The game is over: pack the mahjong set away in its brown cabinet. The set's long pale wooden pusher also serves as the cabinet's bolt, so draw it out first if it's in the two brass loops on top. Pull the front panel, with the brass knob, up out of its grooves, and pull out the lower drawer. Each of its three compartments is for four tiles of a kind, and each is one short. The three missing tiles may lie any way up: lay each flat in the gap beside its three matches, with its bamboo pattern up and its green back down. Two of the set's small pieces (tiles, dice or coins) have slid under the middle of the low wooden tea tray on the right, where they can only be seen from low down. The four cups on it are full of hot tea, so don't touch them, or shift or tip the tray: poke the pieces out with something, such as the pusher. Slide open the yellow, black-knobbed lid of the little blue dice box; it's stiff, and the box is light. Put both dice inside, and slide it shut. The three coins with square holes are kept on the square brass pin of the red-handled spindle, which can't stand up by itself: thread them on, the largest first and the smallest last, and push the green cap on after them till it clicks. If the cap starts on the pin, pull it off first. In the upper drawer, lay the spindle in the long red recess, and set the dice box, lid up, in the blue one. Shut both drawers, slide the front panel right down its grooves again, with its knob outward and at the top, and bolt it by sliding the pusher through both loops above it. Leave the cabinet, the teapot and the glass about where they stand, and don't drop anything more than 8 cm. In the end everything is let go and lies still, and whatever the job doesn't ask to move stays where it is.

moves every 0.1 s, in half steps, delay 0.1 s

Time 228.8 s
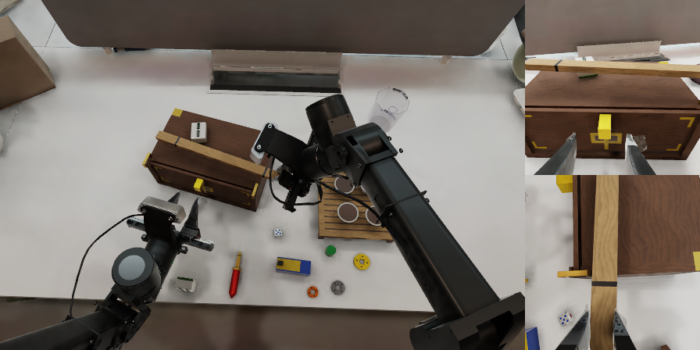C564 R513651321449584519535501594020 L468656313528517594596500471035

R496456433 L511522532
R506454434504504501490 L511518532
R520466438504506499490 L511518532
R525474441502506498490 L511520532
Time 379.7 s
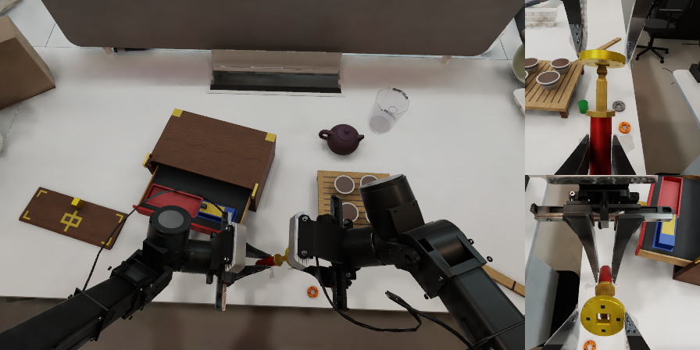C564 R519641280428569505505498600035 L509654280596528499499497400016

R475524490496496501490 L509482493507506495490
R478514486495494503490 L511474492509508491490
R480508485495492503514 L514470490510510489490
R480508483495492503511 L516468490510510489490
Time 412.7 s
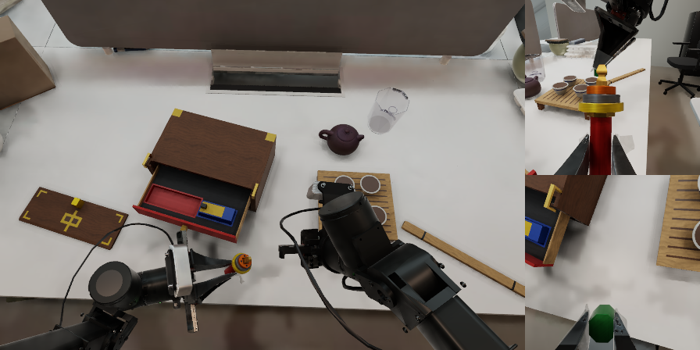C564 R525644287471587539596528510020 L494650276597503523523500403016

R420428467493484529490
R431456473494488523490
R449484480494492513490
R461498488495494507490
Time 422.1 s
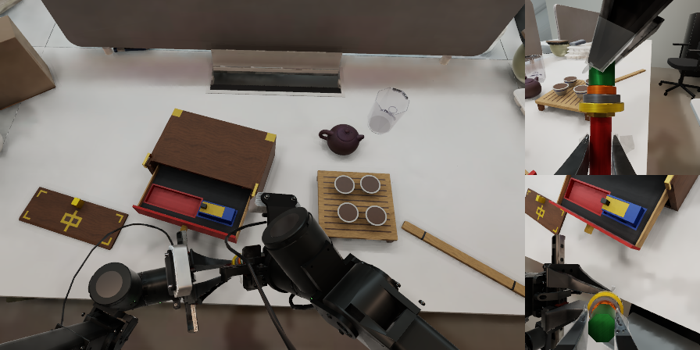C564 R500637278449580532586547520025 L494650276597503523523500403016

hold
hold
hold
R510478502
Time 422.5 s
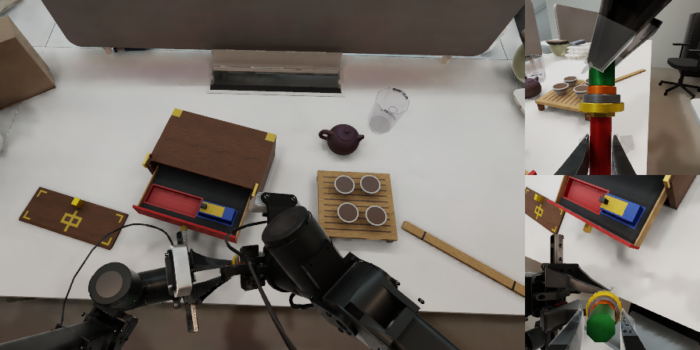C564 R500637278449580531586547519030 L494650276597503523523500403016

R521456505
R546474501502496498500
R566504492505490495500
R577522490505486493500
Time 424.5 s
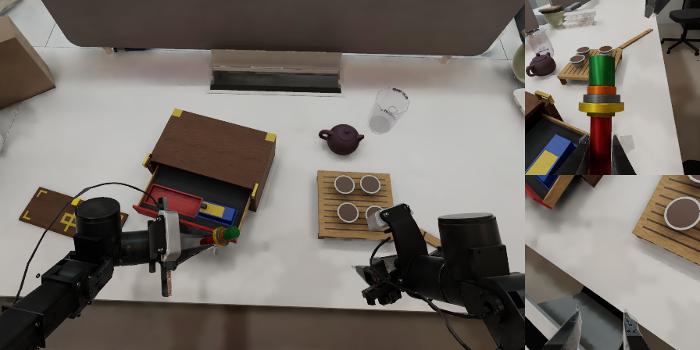C564 R551645276453583529584533543034 L482650290594529518515512402016

R540516488503486496500 L483504503500510510490
R540516488503486496500 L483506505500508510490
R554518488503486496500 L479504515500508512490
R567524486503484496500 L475502520501508516490
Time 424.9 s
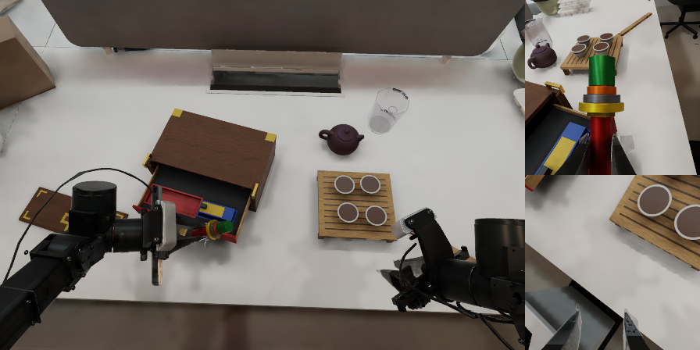C564 R563648275454584529583528549034 L478650294591538515510515402016

R538518488500486498500 L483506505498506510490
R538516488502486498500 L483506505498508510490
R553518488502486498500 L480502513500508512490
R567522488503484496500 L475500518502508514490
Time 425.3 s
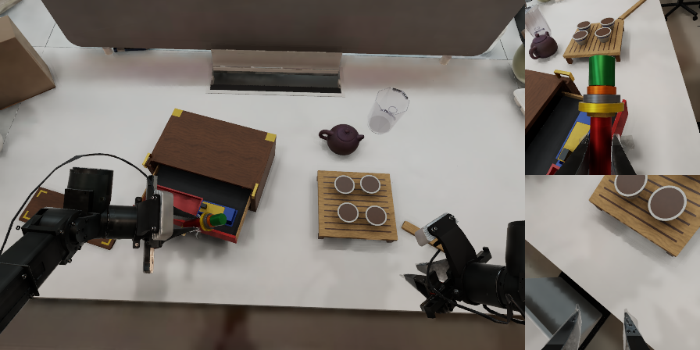C564 R574651274455585528581525554034 L474651298588546513505518402016

R538514490502486498500 L485502506499506508490
R538512492504486499500 L485502508498506510490
R552514490504486499500 L482500513498508512490
R567520488505486497500 L475500518500508514490
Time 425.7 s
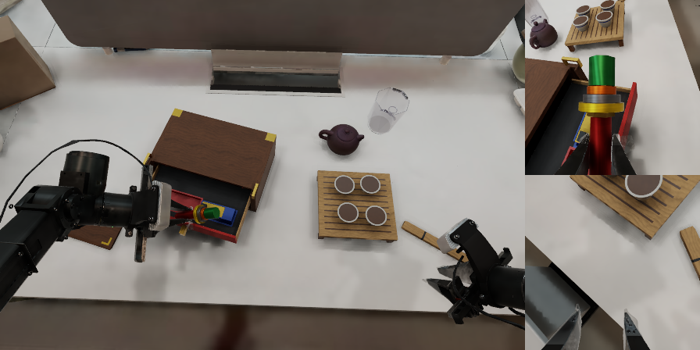C564 R585655273456586527578521559034 L470651302583554512500521402016

R538512490504488499500 L483502505497506508490
R540512492502486498500 L485502506497506508490
R554516490503486496500 L482500513498506512490
R567522488503486496500 L475500518500506514490
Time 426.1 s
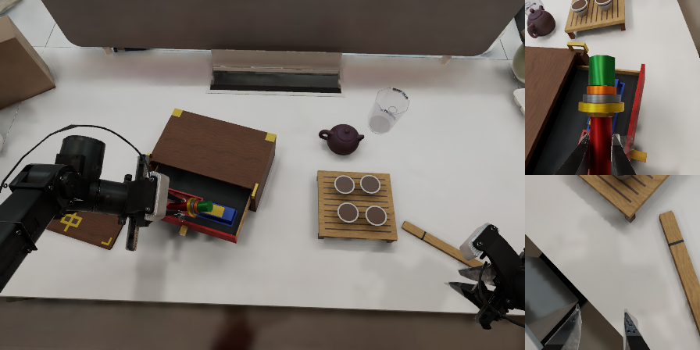C564 R596658273457586527575517564034 L466651306578562510495522403016

R540514488502488498500 L485500508499504508490
R540514490502488498500 L485502506497506508490
R552516490503486496500 L484500512498506512490
R567522486503486494500 L477502515500506514490
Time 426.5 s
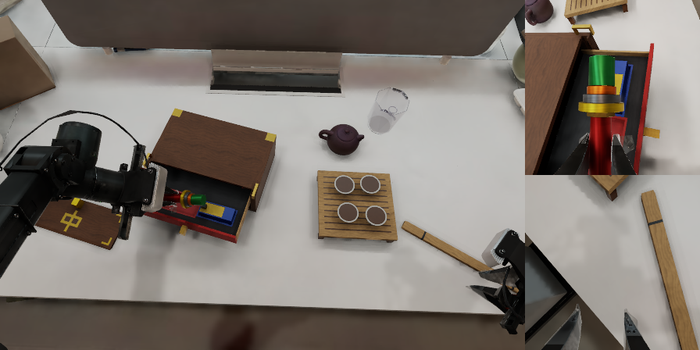C564 R607661272458587527571513569034 L461651311572568510490524403016

R542514488501488496500 L485502506497504508490
R540512490500488498500 L488504502497504508490
R550514490502488498500 L487504506498506512490
R565522486503488496500 L484504510498508514490
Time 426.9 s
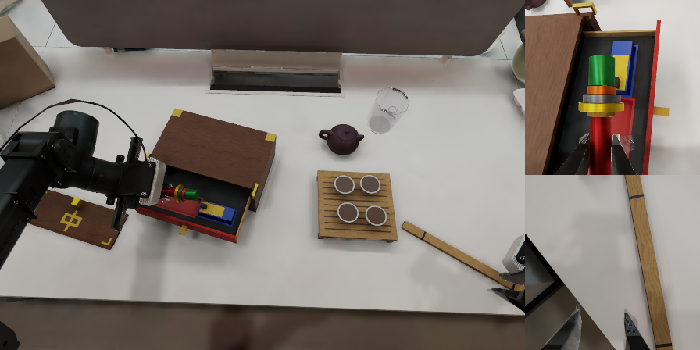C564 R619664272460588526567508574034 L458652314566575509485525404016

R538514488500490498500 L492506501497506508490
R536514489500488500500 L492512499497504508490
R550514490502488498500 L491518505498506512490
R559520487502488498500 L489520508498506514490
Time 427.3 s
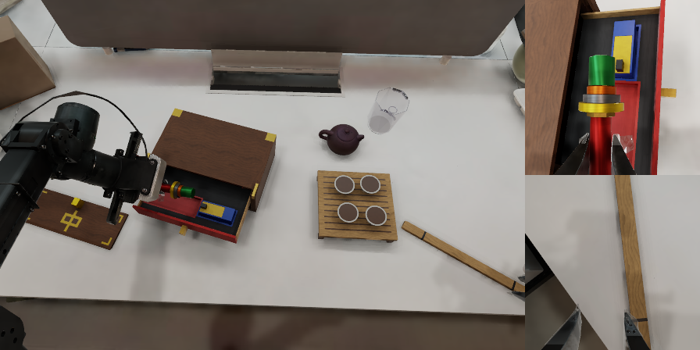C564 R630667271461588526563505577034 L455654317559580509480525405016

R538512488500490500500 L491516503496504510490
R528510490500490500500 L499516494497504506490
R526508490500490500500 L504518490497504506490
R524510490500492500500 L503520492497504506490
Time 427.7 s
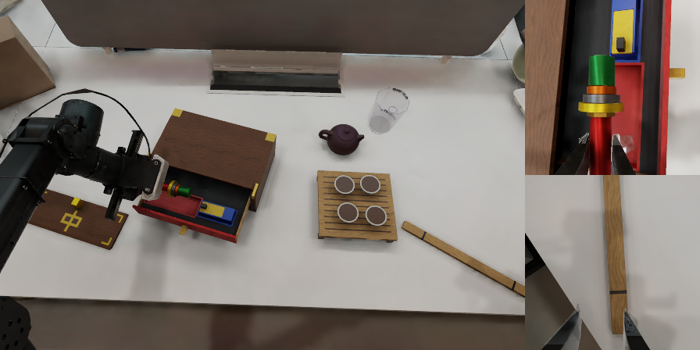C564 R640670270463589526559501581034 L452657319552585509476525406016

R518508489500494502500 L503516492497504504490
R511506492499494504500 L503514492497504504490
R509506493497496504500 L503512492
R505504493497496504500 L503512492496502501490
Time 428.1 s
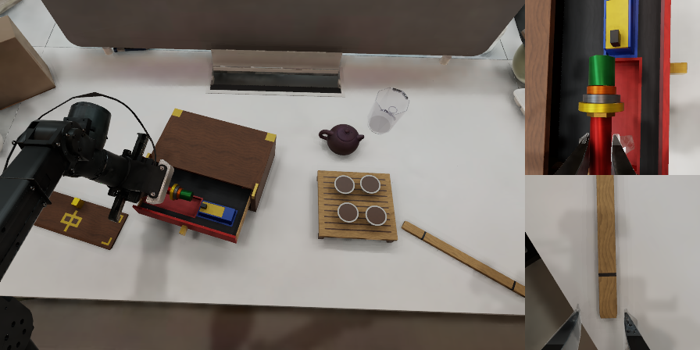C564 R645672269463589526557499582034 L453659319549587509473525407016

R506504491 L506512491
R506504491500496502500 L504512490496502501490
R506504491 L506510491
R501502494 L504508490
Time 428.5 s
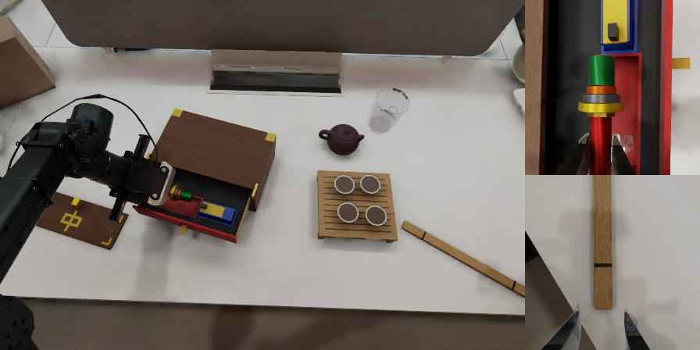C564 R648672269464589526555498583034 L452661319547588509472524407016

R495502495 L504504490
R491500494 L504504490
R491500494 L506502491
R491500494 L506502491
R491500494 L503502492
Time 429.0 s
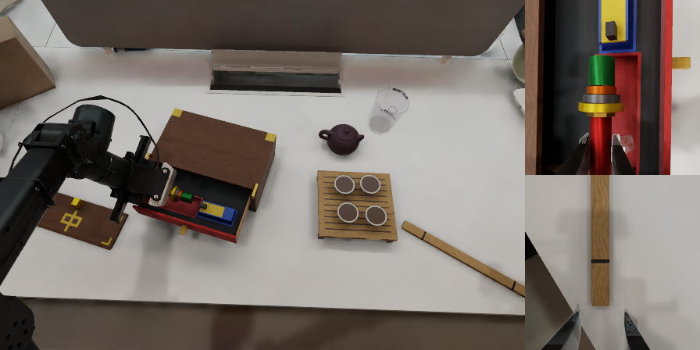C564 R649673269464589526555498583034 L452662319546588509472524407016

R493500495 L503502494
R494500497 L505500497
L504498499
hold
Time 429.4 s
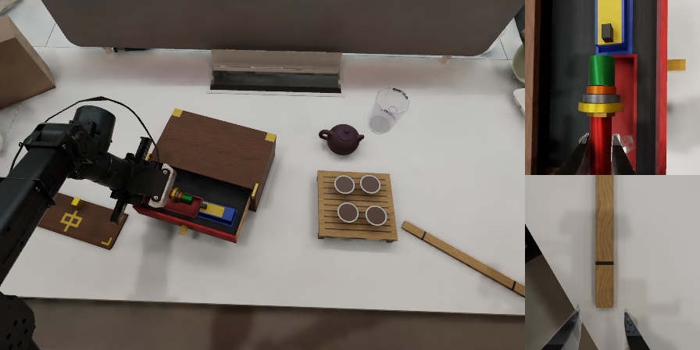C564 R648673268463589525555499584034 L453662318547588507472523407016

hold
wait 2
L500512500
L502528498
L502532500
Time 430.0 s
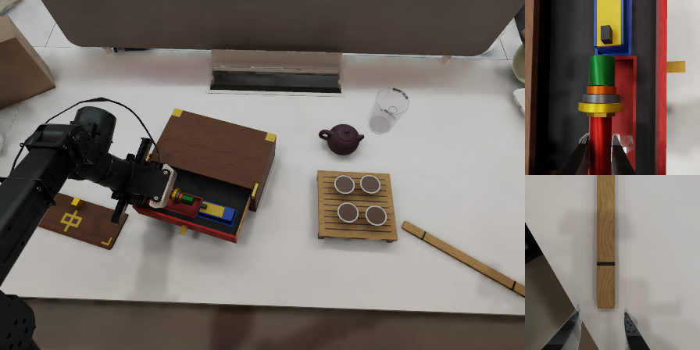C564 R648673268462589525555500584034 L453663318548588507472522407016

L499528504
L499520504
L500514502
L500508502
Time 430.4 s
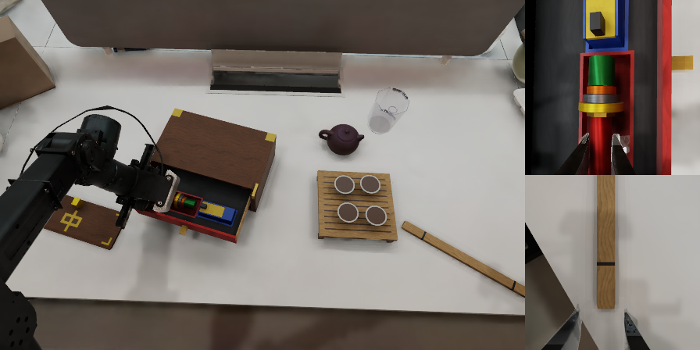C564 R648673268462589525555500584034 L453668317548588507472522407016

L500504502
L500502502500500498514
L500502500500500498511
L500502500500500500507
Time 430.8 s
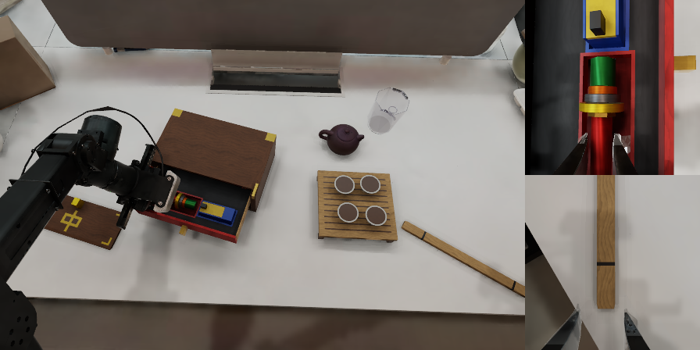C564 R648673268462589525555500584034 L453668318549587507472523407022

L496504499
L496504499
L496504499
L488468498
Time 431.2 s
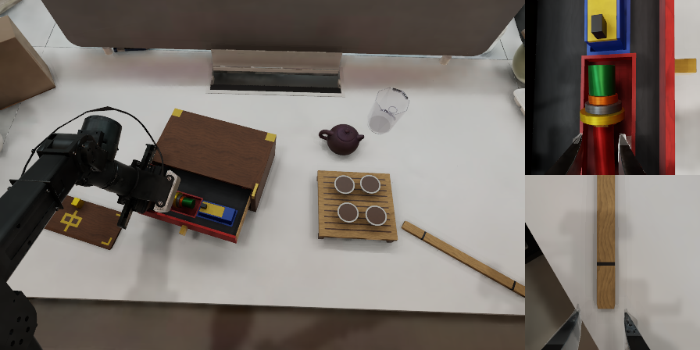C564 R648673268462589525555500584034 L454668318549587507472523407026

L482432497
L486432496499486496500
L493450495497472491500
L504466490498462488500
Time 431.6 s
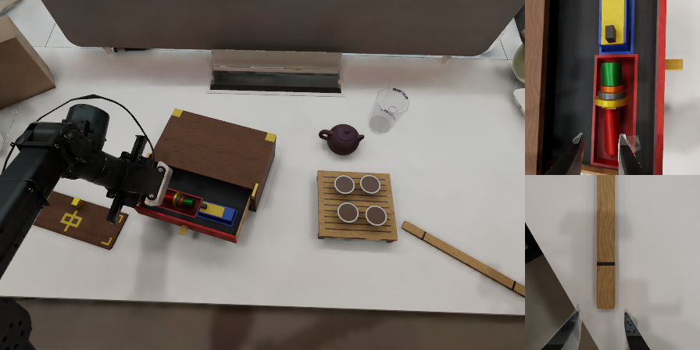C564 R648673268462589525555500584034 L451659318549587509476523406026

L508468489498458486500
L510472487501458484500
L514480488501458484500
L514486488501460484500
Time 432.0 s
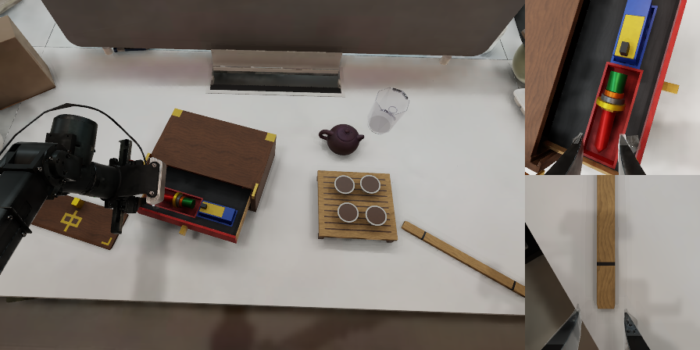C564 R648673268462589525555500584034 L452655314550584521502523403026

L511486492501460484500
L509488491501458484500
L510488489502458486500
L508490489502458488500
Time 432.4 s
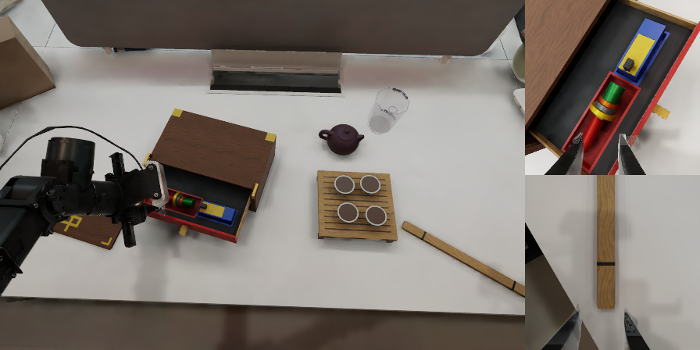C564 R648673268462589525555500584034 L454654310551580532528520406026

L510490489502458486500
L508492487500456486500
L508492485502456486500
L508492485502456488500
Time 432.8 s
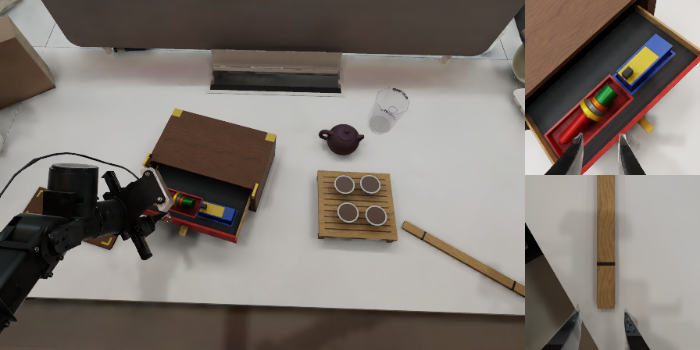C564 R648673268462589525555500584034 L456654305547576544552517416026

L508490487502456486500
L506490487502456486500
L506490487502456486500
L506492489502456486500
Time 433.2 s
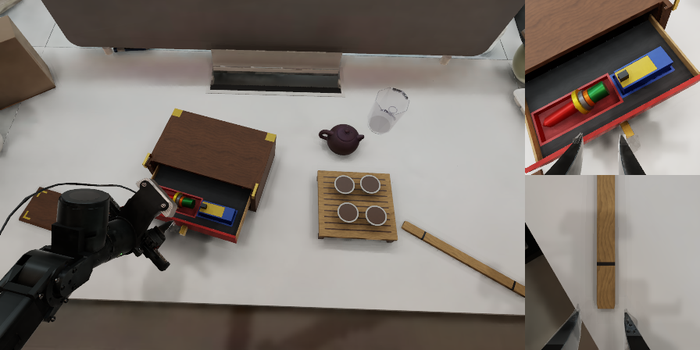C564 R648673268462589525555500584034 L459654300539574555573512432026

L504492490502454486500
L501490492502454486500
L501490494502454486500
L501492494502466488500
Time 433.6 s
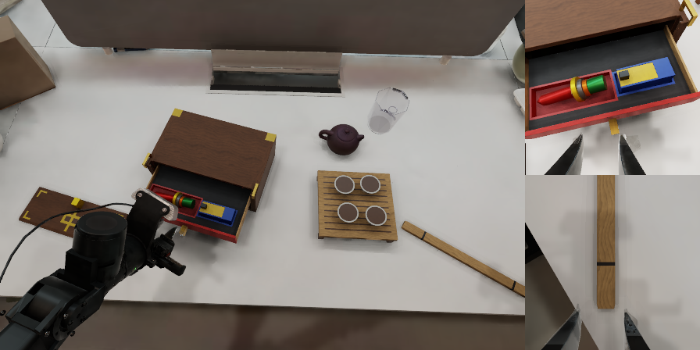C564 R648673268462589525555500584034 L460654297529572563588506453026

L499492494503476492500
L501492496503482494500
L501492494503484494500
L501494492503484494500
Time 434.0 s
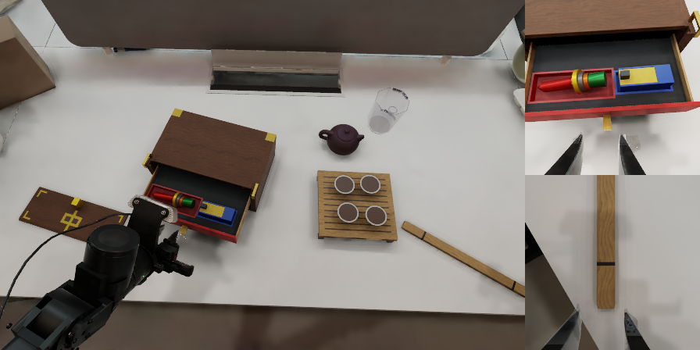C564 R648673268462589525555500584034 L462653294524571566593501464026

L499494496503486496500
L496496501502490498500
L495496505504494501500
L495494505
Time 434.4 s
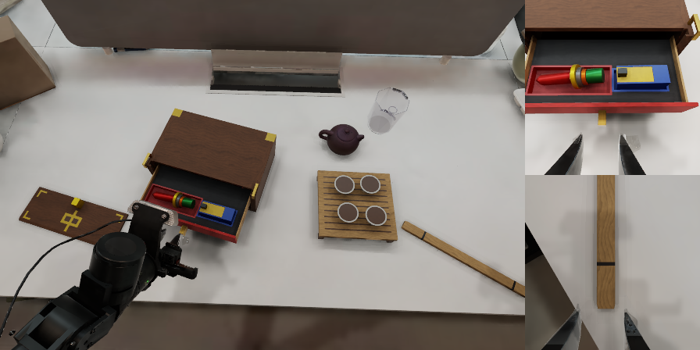C564 R648673268462589525555500584034 L462653293522570567595500469026

L495494505
L497492506
L497494506
L499496504
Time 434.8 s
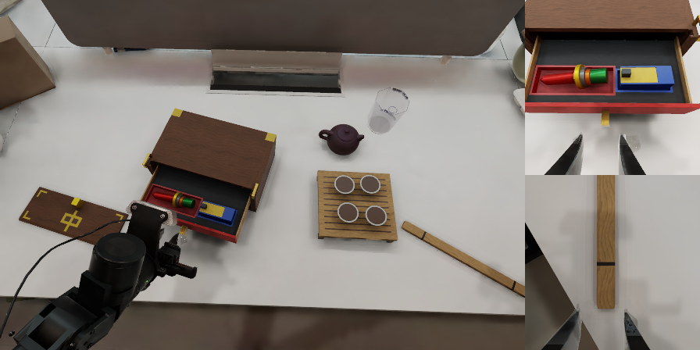C564 R648673268462589525555500584034 L462653293521570568596501470026

L500496502
hold
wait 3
L502526502511500496500
L503554507521500493500
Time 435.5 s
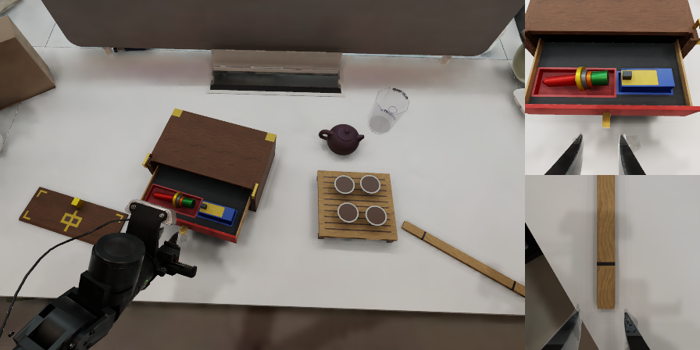C564 R648673268462589525555500584034 L462654293521568570596501471026

L505564509530500491500
L506554515534500489500
L510540526532502489500
L514530537530502491500
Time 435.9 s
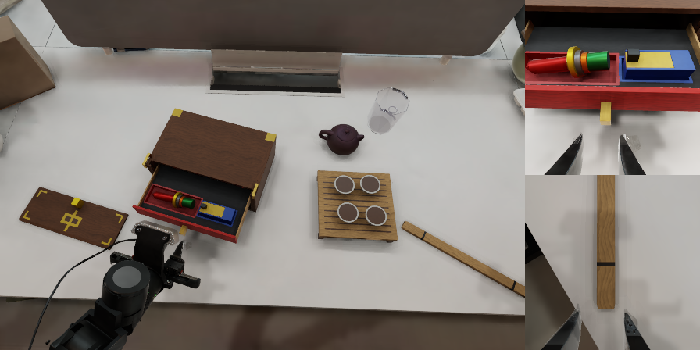C564 R648673268462589525555500584034 L461668293523557579596500472026

L518508541521502493500
L516490541513502496500
L518486555506502499500
L522494566
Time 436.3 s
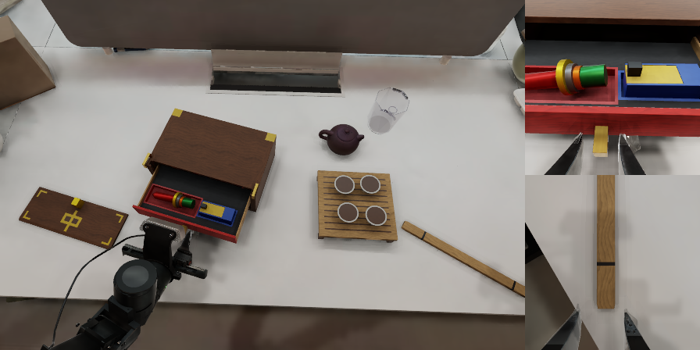C564 R648673268462589525555500584034 L464671301525547585596500472026

L521498560
L523498560
L524498569
L521498560
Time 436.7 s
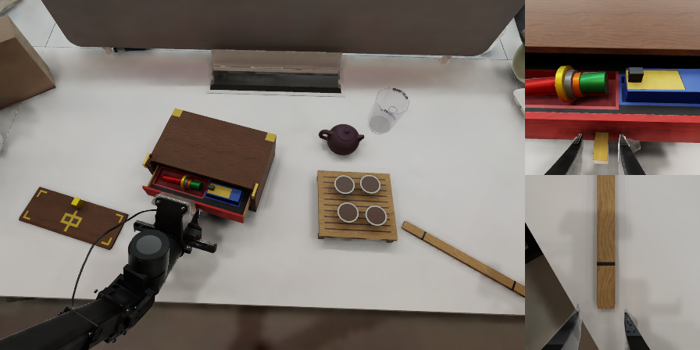C564 R648673268462589525555500584034 L468670314525547585596500472026

L521498560
L522498566
L521498560
L516498541
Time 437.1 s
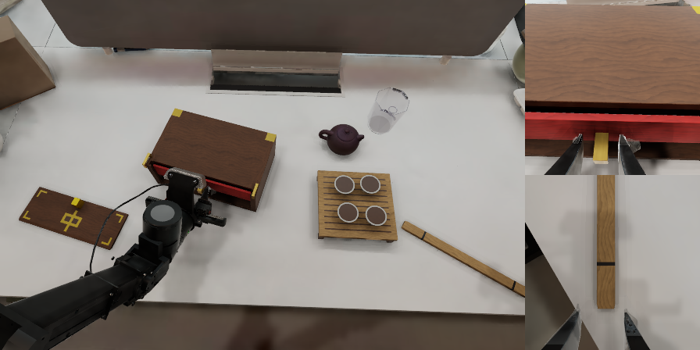C564 R648673268462589525555500584034 L472670326525547585596500472026

L512500528
L509500518
L506500511
L505500507
